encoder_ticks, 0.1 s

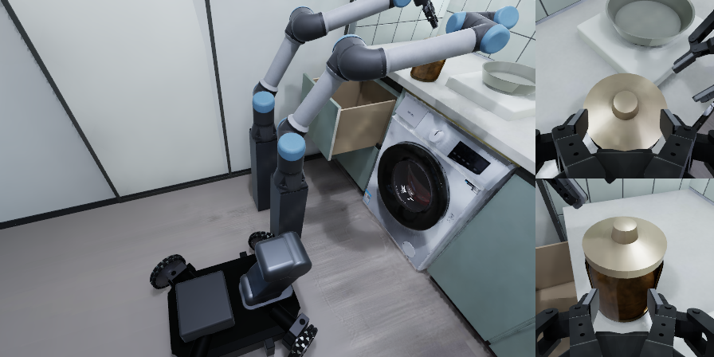R joints -199 -60 45 -76 -36 -89, 761 -103 1016, 27 76 -59, 95 -33 1, 49. L joints -197 -63 43 -109 -107 20, 771 33 1075, 49 -45 -75, -68 -73 0, 70. Camera -381 -1042 1438, 22 68 -70, 95 -31 0
-215,1363,2561,1188,1639,1032,49,-190,1330,2543,807,828,2276,70

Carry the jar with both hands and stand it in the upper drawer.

-215,1366,2558,1188,1640,1032,49,-191,1335,2537,803,828,2277,70
